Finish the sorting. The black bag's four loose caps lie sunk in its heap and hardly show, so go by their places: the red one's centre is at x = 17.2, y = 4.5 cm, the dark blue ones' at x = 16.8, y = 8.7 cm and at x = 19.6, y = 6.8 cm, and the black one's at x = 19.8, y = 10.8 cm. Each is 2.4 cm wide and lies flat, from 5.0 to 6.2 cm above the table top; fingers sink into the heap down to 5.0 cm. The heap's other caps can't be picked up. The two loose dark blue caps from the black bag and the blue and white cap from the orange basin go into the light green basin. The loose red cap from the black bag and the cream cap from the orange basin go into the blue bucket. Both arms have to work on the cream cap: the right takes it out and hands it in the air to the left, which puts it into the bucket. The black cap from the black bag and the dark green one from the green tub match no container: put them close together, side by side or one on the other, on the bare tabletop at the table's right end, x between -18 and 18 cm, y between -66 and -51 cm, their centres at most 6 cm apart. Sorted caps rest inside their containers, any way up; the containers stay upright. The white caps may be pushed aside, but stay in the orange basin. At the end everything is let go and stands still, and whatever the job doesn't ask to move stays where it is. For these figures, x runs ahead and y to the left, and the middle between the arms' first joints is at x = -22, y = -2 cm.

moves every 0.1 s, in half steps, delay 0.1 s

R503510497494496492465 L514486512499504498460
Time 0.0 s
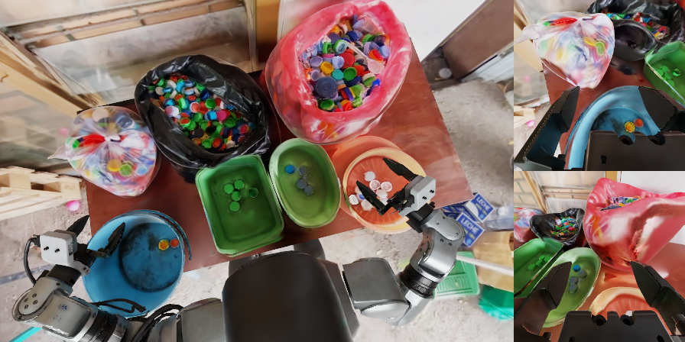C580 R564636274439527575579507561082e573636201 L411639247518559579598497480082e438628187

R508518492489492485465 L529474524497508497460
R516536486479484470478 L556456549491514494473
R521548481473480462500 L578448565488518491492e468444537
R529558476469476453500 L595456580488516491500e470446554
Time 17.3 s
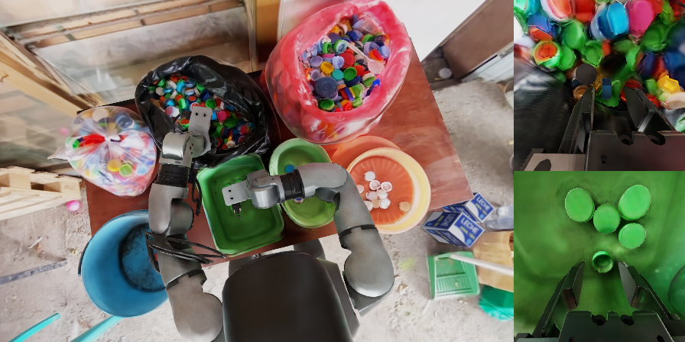C580 R496681264490599495476503597046e536622266 L462670303505594534599500484039e456617248

R500508500e498494501 L501500504
R502504500500500500470e499494504 L501496504501502502467
R503504497496500499471 L502492507503502503467
R502504500498500500483 L500492506503502503481
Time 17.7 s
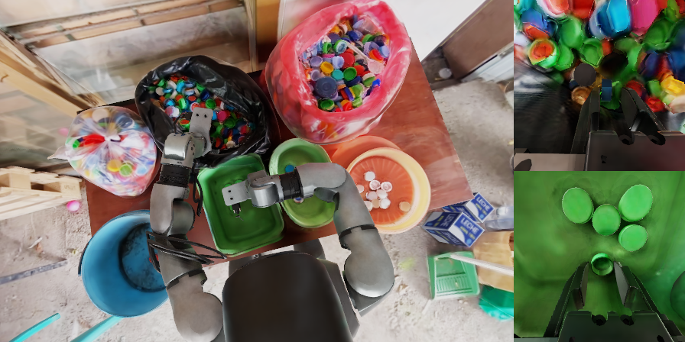C580 R496682264490599495475502597028e536622266 L462672302505594534599500484018e456617248

R503504503500500498494 L504492507
R504504501500500498494 L505492505
R504504501500502498494 L503492505
R504504501500502500504 L503492505
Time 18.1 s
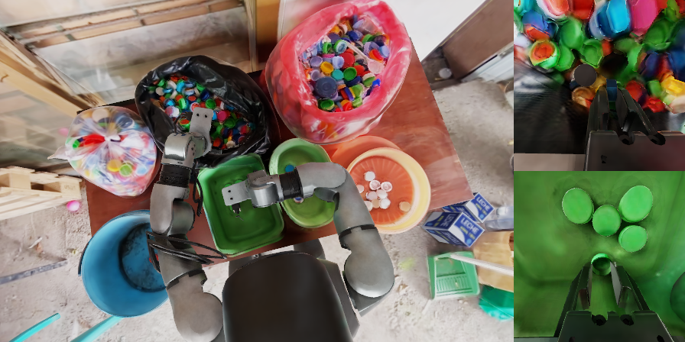C580 R495682264490599495475502597023e536622266 L462671303505594535599501484011e456617248

R504502501 L503492505
R504502499 L503492505
R504504499 L503492505
R504504501 L503494505
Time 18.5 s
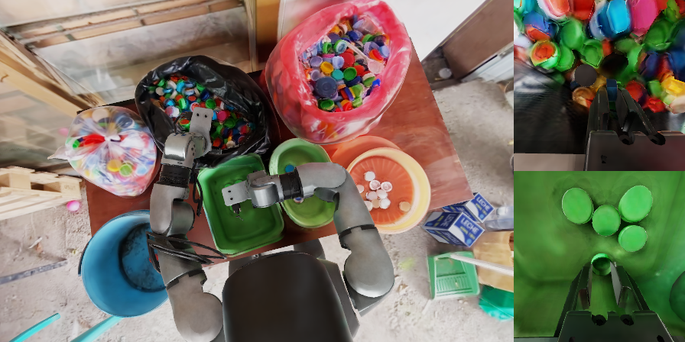C580 R496682265490599496475501597023e536622266 L462671303504594535599501484011e456617248

R504502501 L503492505
R504502499 L503492505
R504504499 L503494505
R504502501 L503494505
R504502501 L503492505
R504504499 L503492505
R504504501 L503492505
R504502501 L503492505
R504502499 L503492505
R504504499 L503494505
R504502501 L503494505
R504502501 L503494505
R504504499 L503494505
R504502501 L503494505
R504502501 L503494505
R504504499 L503494505
R504504501 L503494505
R504502501 L501494504
R504504499 L501496504
R504504499
R504502499
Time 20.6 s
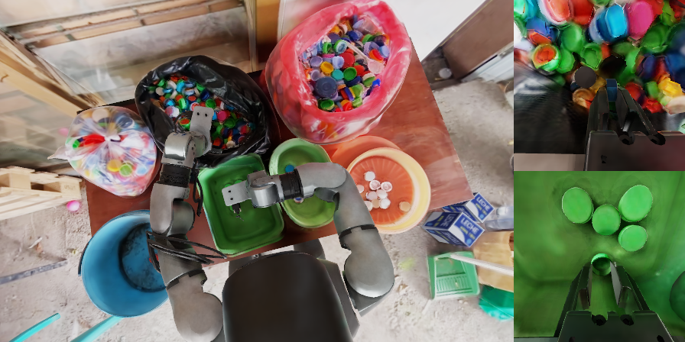C580 R496682265490599496475501597023e536622266 L462671303505593535599502483011e456617248

R504502499
R504504499
R502492500496506509500 L498484500500504500490
R500482498493512519500 L498470501502508500490
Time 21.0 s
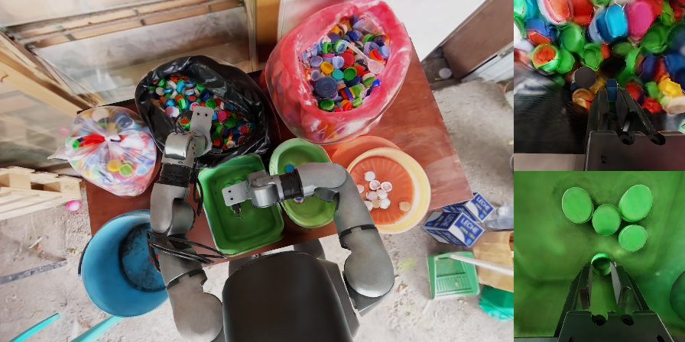C580 R496682265489599496475501597023e537622266 L462670303505593536599501483011e456616248

R494456499491522537500 L499448498502514500490
R486436497492528549500 L503434497502520500490
R489408510492536556500 L525426484502532500490
R492388516493540558500 L548426473500540498490
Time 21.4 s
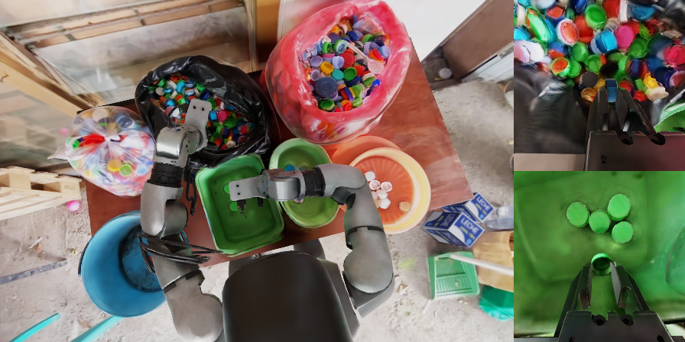C580 R496676264468595494489503599023e548626264 L463660304508592537597502474011e454612248

R526392529496548555500e583520467 L576440462499546496490
R555402537498554549500e592516455 L594452456500548494490
R585422538496560538500 L601468453500548494490
R597434533495562534500 L602472458501546494490e509484504
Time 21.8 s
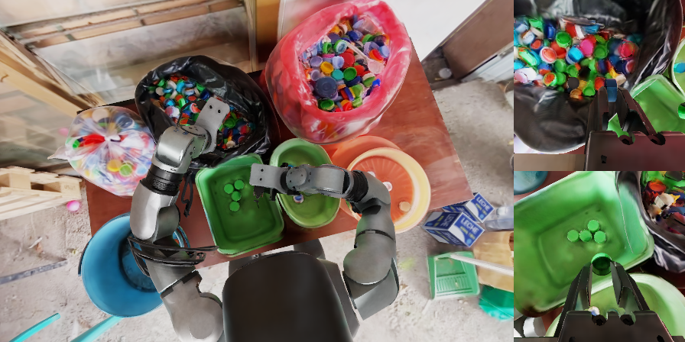C580 R502660270442581506520507598023e563630257 L475650299519592534586501449011e453607248

R619452536496566524500 L605482459500542494490e516486510
R629460537497568518500 L608496457498540493490
R639470537497570514500e593458394 L608514457497538495490
R643474537497570512500e579450392 L603520462499534498490
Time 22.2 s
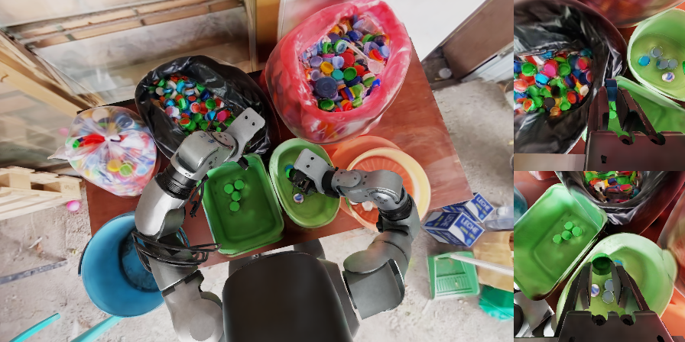C580 R524654275440575528557515581023e578630242 L494647292530591528570499428011e456606250

R643476537498568510500 L596534465499530498490
R643478537499568510500 L587548464498526500490e540514512
R655490531497570503500 L578560468498522501490e541520510
R661498523496568501500e519462435 L574570469497520503490
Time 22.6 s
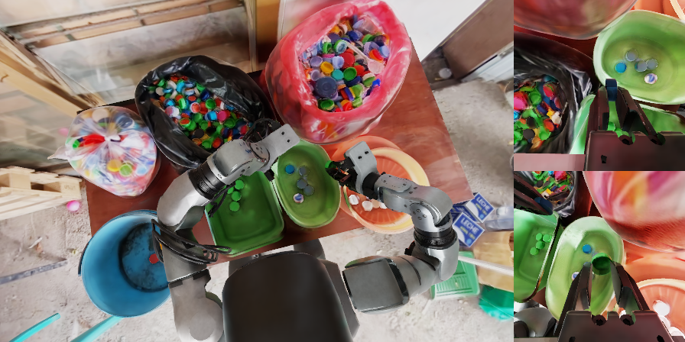C580 R549651280453574548584521550023e587624225 L511653286534591522554500416011e464609252

R665506515492566500500e516456444 L565574473498516501490
R665504515496566499500 L549576479499512504490
R663506515498568501500 L537568483499510504490
R666514503494568499500 L531564483499510504490
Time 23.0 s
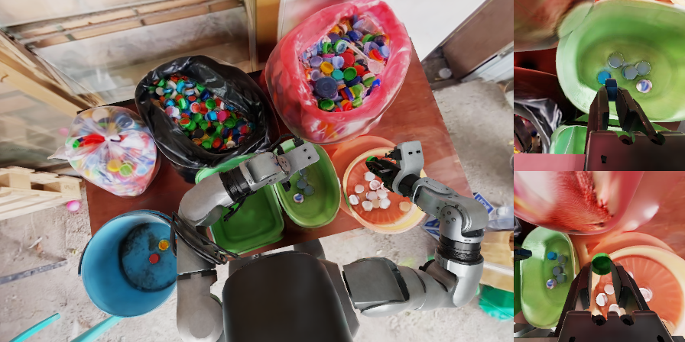C580 R576653283474576560597523512023e589619217 L523666280535592516543499410011e473614253

R669526493490570499500 L519556488499506504490
R668530487488570497500 L518548488497506503490
R665538482488572497500 L512536493
R663544477486574497500 L510530494498502501490
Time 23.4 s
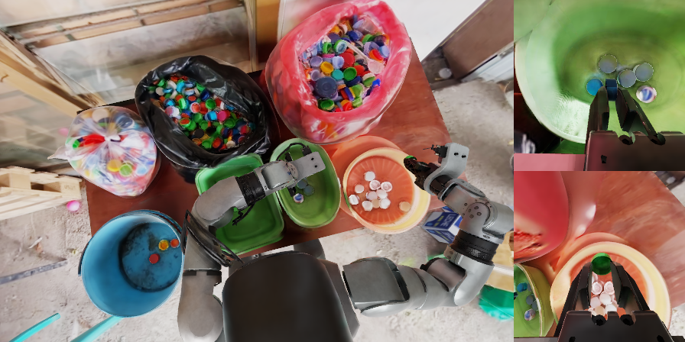C580 R604657283499578562592524471023e590619218 L527675277533593514538500408011e478618252

R638558467484570496500 L505518495498500500523
R619566460484568496500 L501510496498500500522
R587568460484556496500 L504482493499498498516
R566566459484548496500 L506458493
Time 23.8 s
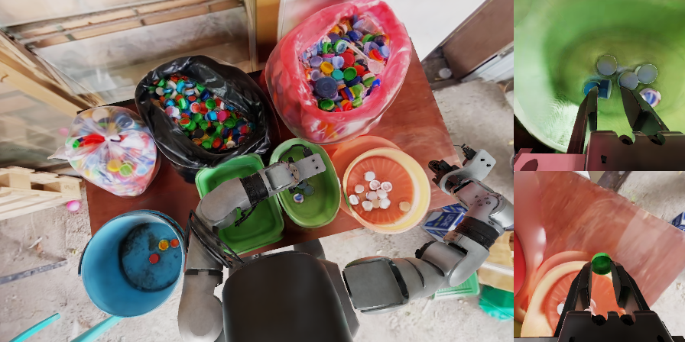C580 R625666281522581553572523435023e589620226 L528677277532594514537501407031e479619252

R547552462486534497500 L498418500500494494500
R537538468489526495500 L488392507500492492500
R527520474489514493500 L455388524501482490500
R519506480493506494500 L431398536502476490500
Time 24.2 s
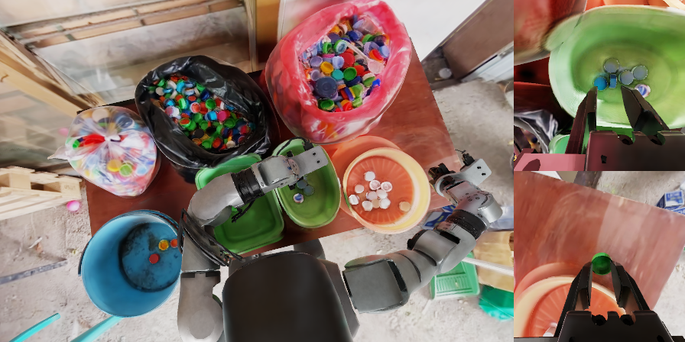C580 R630675278531584544557520421023e587623230 L525663280533593518542503409032e475613253

R514500485493502494500 L406418546502468490508
R513496489495500495500 L399432549504466493508
R513496489495500495500 L388460552503460495500
R514496487495500495500 L381478554505456495500
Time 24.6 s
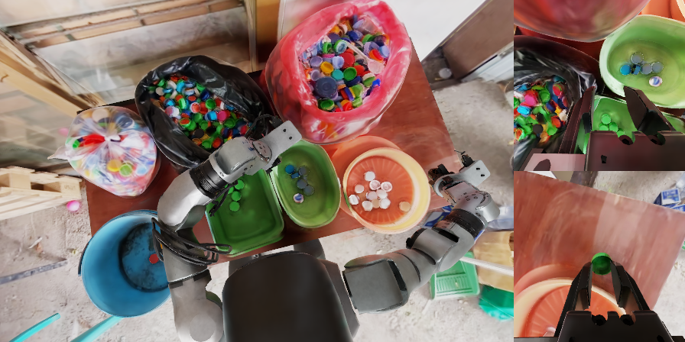C580 R631677277532585542556519419023e587623231 L506649290530591529560505421039e463606252

R513492491497500495500 L375500555505448497500e446492476
R513492491498500493500 L370512558504442499500e456496478
R513492491498500493500 L369528551502438500500
R514490493498498493500 L372536550504436501500
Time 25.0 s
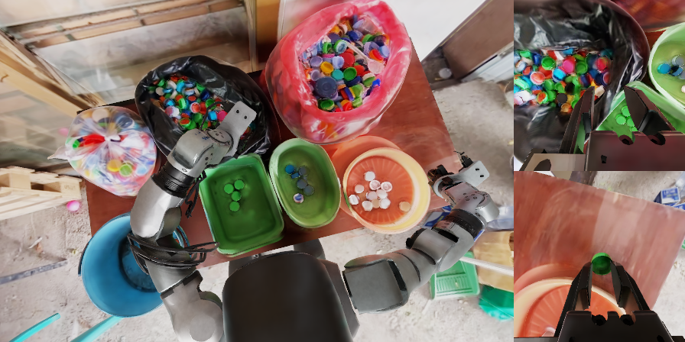C580 R631677277532585542556519419023e587623231 L483649300519590540582508444039e454605248

R515492491495500495500 L378546541503436505500
R514494487495500495500 L390546536503438505500
R513492489495500495500 L413548527503448505500
R515492491498498493500 L431548522503454503500
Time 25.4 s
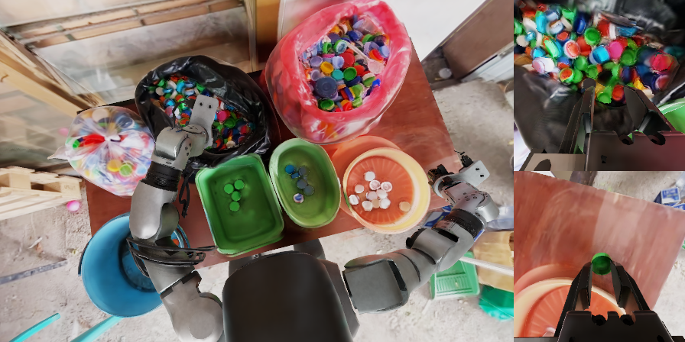C580 R631677277532585542556519419023e587623231 L463657306501589545597511477039e452608247

R513494489495500495500 L450542512502466500500
R513492489495500495500 L463536507502474500500
R514494487495500495500 L479522503500486500500
R513492489495498495500 L489512501500492500500
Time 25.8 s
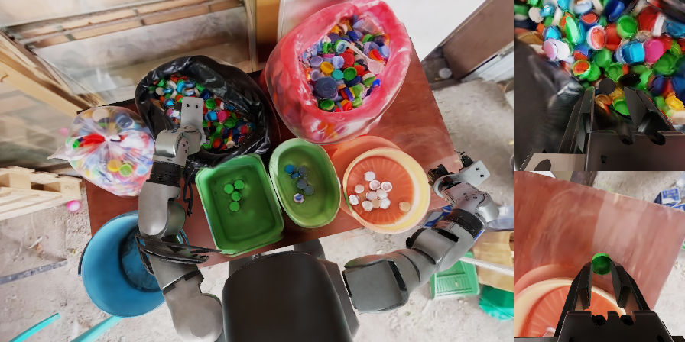C580 R631677277532585542556519419023e587623231 L456663309491589545599512496039e454612248

R513492491496498493500 L492504498
R513492489496500493500 L496502499
R513492491496500493500
R513494491 L499504498
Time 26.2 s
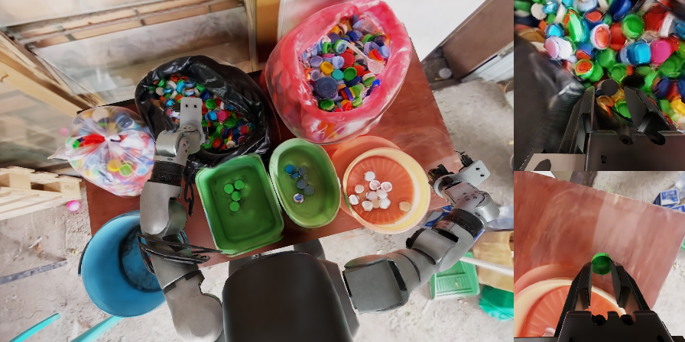C580 R631677277533585542556518419023e587623231 L455664309490589545599513498039e455612248

R513494489 L499504498
R513494489 L499504498
R511494488 L499504498
R513494489 L499504498
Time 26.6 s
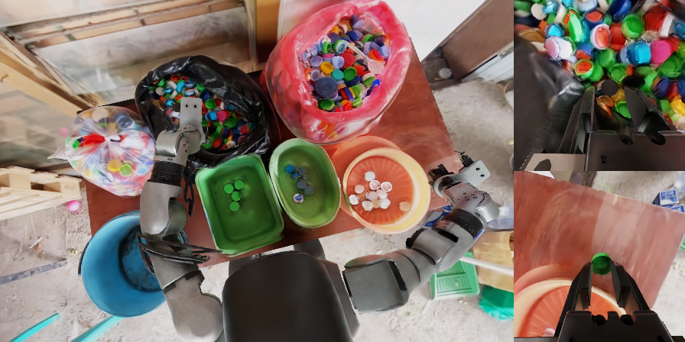C580 R631677277533585542556518419023e587623231 L455664309490589545599512498039e454612248

R513494491 L499504498
R513494489
R513492491
R513492491
R513492491
R513492491
R513492491
R513492491
R508494494
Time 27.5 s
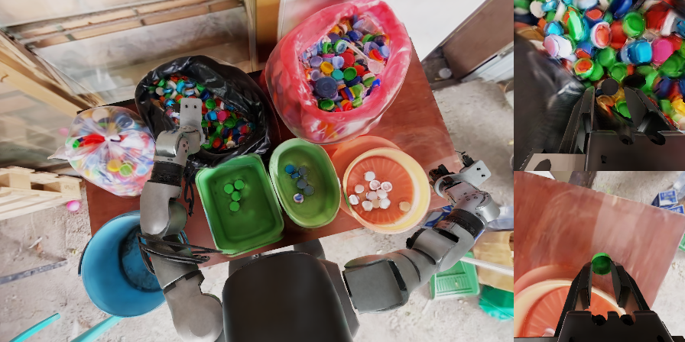C580 R632676277533585541556517419023e587623231 L455664309490589545599512498039e454612248

R505496497
R504498499
R503500497
R503500495
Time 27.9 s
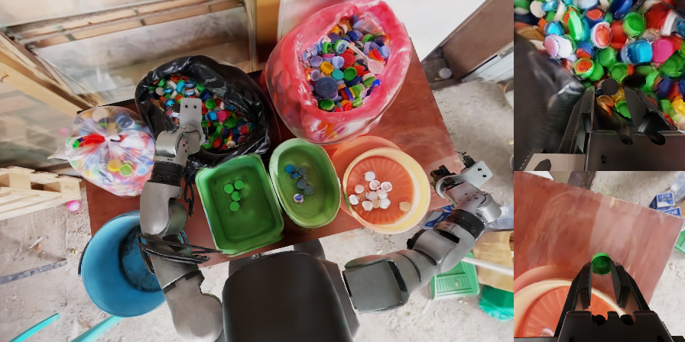C580 R632676276534585541556516419023e587623230 L455664309490589545599512498039e454612248

R502498499
hold
R503498497
R504512493498506501500 L499510498500508500500
R504524491497510503500 L495520497500516500500
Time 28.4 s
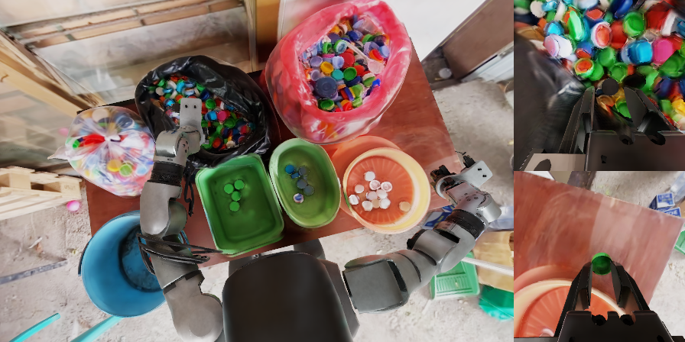C580 R632676276534585541556516419023e587623231 L454665308490589545599512498039e454613248

R507530489495514505500 L495530497500514502500
R505528487493512504500 L498534500501510502500
R505522487493510502500 L500530500
R507516487496508501500 L501524502
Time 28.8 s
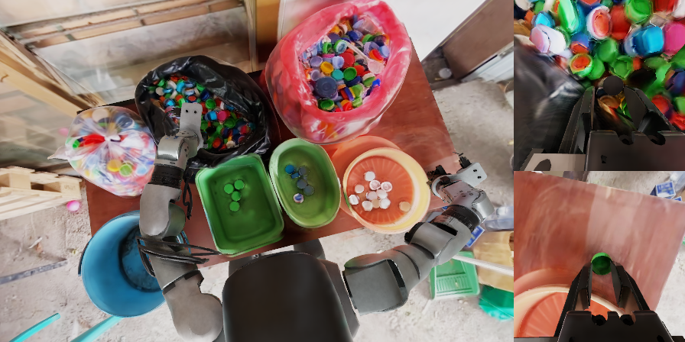C580 R632681276534587537550517415023e586622234 L453670308493589545599512492039e453615247

R506508491 L503512503
R506504493 L502506500
R503498497499500498514 L501506496498502501476
R503498495497500497512 L501506496498502501476
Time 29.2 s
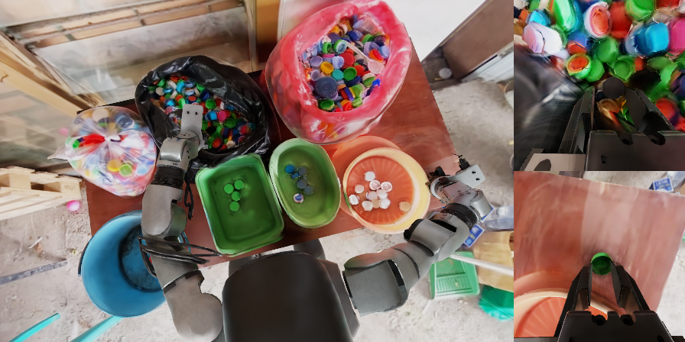C580 R633682275534587536547517414025e586622236 L454671308493588546599512492034e454616247

R502496500499498498507 L502504499498502501487
L500504498498500501493
L500504498498500501493
L503504497498502501493
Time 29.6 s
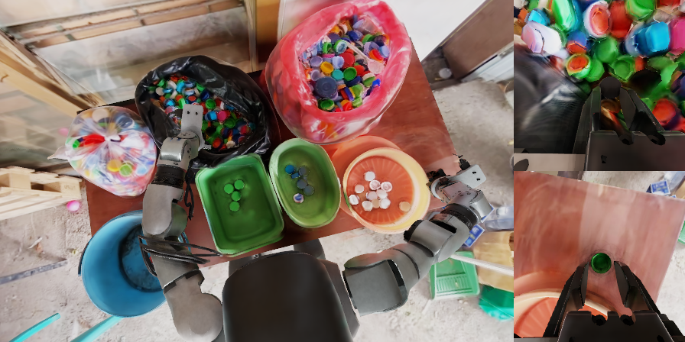C580 R633682274536587535548515414034e586622235 L454672308493588546599512492023e454616247

L503504497
L503504497
L501504496
L501504496
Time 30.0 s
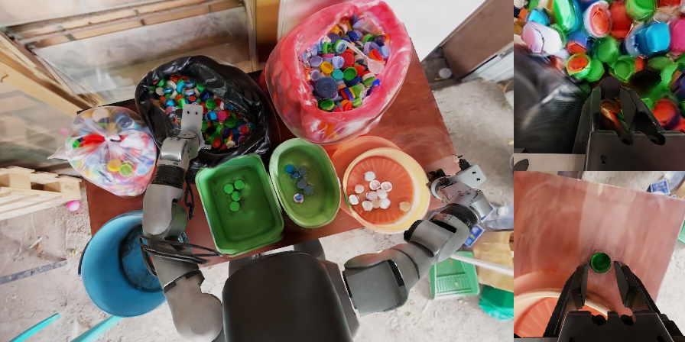C580 R633682274535587535548515414034e586622235 L454672308493588546599512492023e454616247

L501504496
L501504496
L501504496
L501504496
L501504496
L501504496
L501504496
L501504496
L501504496
L501504496
hold
R500476500507496506511 L500480500502506499490
R502452500514490510511 L502456500504510499490
R486418507528480520506 L512416503514524495490
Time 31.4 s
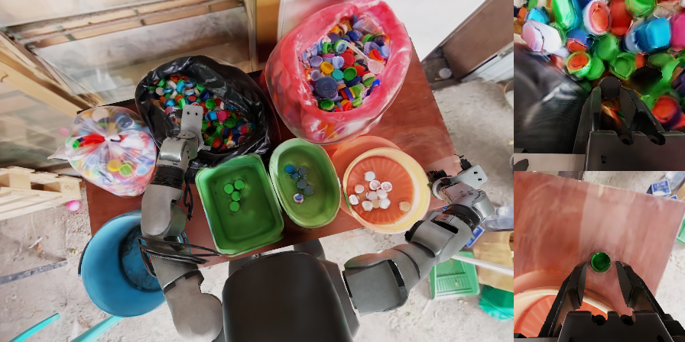C580 R634680274534587536549516415041e587621234 L453671307493589545599513489023e452615246

R466402514538470528500 L521384505524534494490
R435402521546462539500 L546382497534546486490
R415410524547458543500 L567392488540554481490
R395428517546458545500 L581408483545556476490
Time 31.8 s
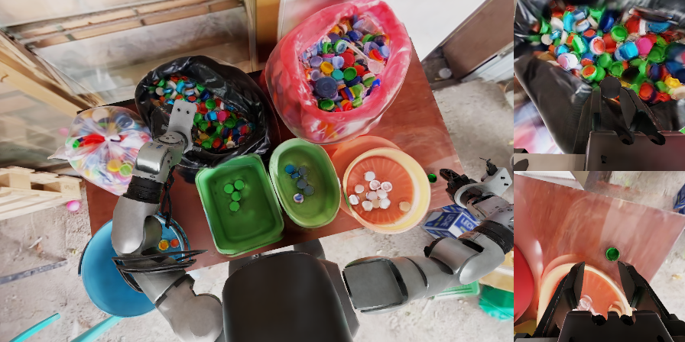C580 R628664274512582557558540430045e590614226 L454655306505583556595513472023e443609240

R387434513544458544500 L586418477547556477490
R375440512544456546500 L589426473550554475490
R372444507542456546500 L590424469552554476490e471522443
R369452498540458547500 L589428465554552475490e479526445
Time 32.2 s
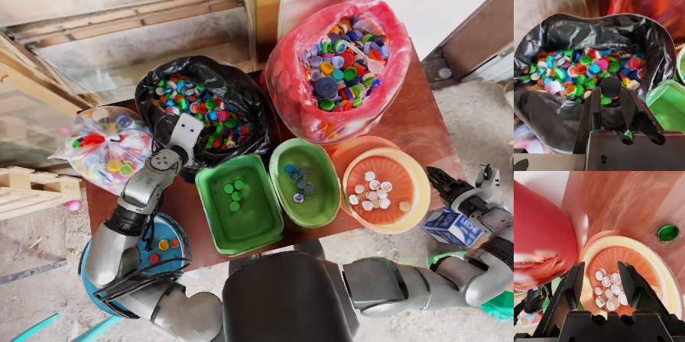C580 R609655275475564572558570458045e591614218 L466645300535566566584509447023e435609228

R365452495540458547500 L586422462556550475490
R360452491538458547500 L583420459558550476490
R357454486536458546500 L585426451556550475490
R356452484535456548500 L580432446556548475490
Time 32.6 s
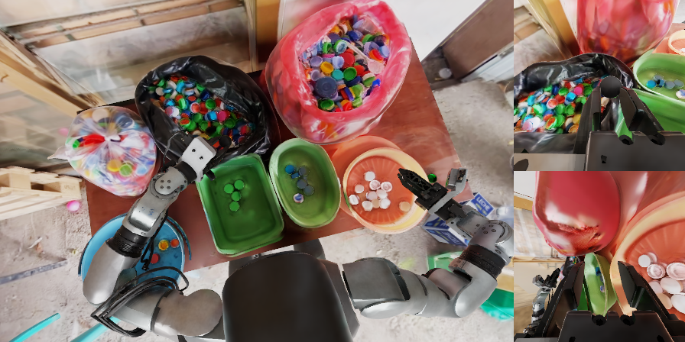C580 R584648274441536572542590490045e589619212 L481638292563541566567515427023e432614220

R354452483535456548500e479538484 L577434441556548475490
R354452481533458548500e475540492 L574438436556548475490
R354450481533458548500 L573440432556548475490
R355446479533458550500 L564446434552542476490
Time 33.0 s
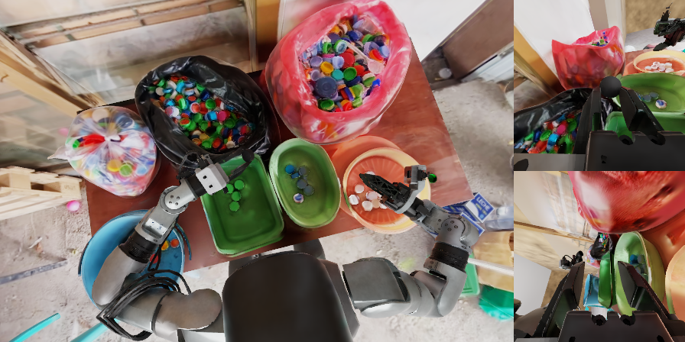C580 R558641272417503556514598516045e584627211 L495630281585513551547529416023e433620217

R357448476531458547500 L555454440545538478490e521552505
R366450474527462546500 L542464447537532483490e521546505
R376454475525466541500 L531468458533524486490
R396462478518472534500 L520474470525518490490
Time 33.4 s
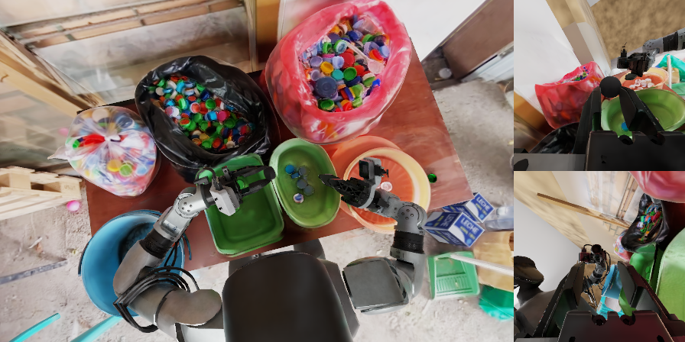C580 R533632268410470531481592533045e577638215 L506624270595492531531544416023e436628218

R412468482515476529500 L517480475519514490490
R437476486511482521500 L506488485512506493490
R453480488508486517500 L500490492507502496490
R475486492506492510500 L497492497
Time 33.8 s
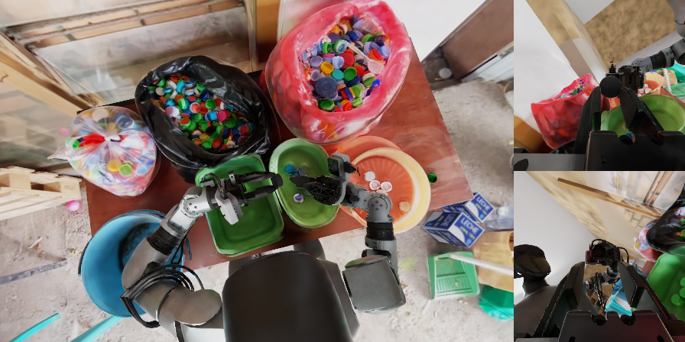C580 R518628265412455515462585536045e570644220 L509622267596485522526551418023e438631219

R489490495504498507500 L496492499
R496492499 L496492499
R498492500500502506500 L496492499
R498492500 L496492499
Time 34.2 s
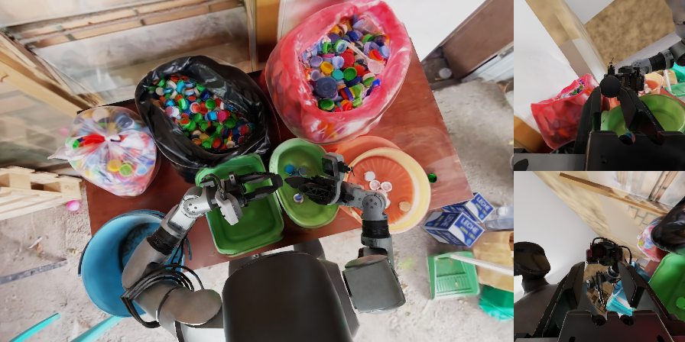C580 R516627265412453512460584537045e569645221 L509622267596486522526551418023e438631219

R498492500 L496492499
R500492500 L498492500
R500490500 L498494501
R500492500 L498496500
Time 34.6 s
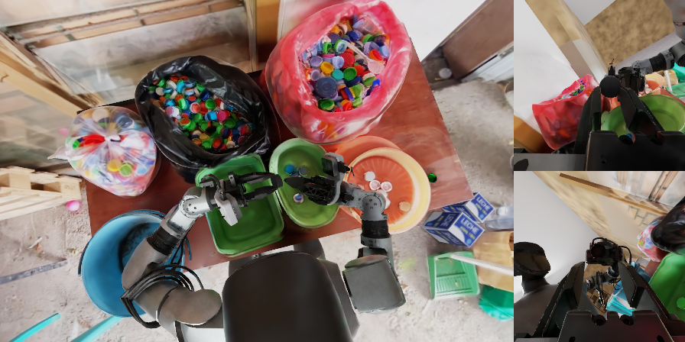C580 R516627265412453512460584537045e568645221 L509622266596485522527552419023e438631219

R500490498 L498496500
R500490498
R500490500
R500492500
R500492500
R500492500
R500492500
R500492500
R500492500
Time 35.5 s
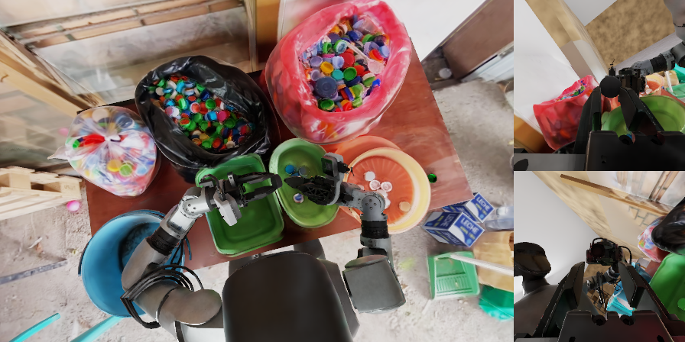C580 R516627265413453512460584537045e568645221 L508622266596484522527552419023e438631219

R500494500
R500494500
hold
hold
